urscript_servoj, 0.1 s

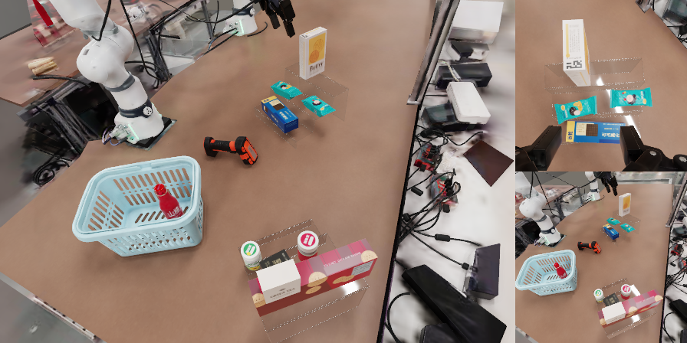R joints 18 -8 1 -119 12 127 -39, 544 233 363, 20 23 -95, 81 -59 2, 63. Camera 887 -608 738, -36 56 -75, 90 41 -12
servoj([0.3213, -0.1316, 0.0248, -2.0795, 0.2013, 2.2179, -0.6835])
rq_move(4)

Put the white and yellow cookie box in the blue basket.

servoj([0.3481, 0.0211, 0.0618, -1.9094, 0.1695, 2.1667, -0.6106])
rq_move(0)
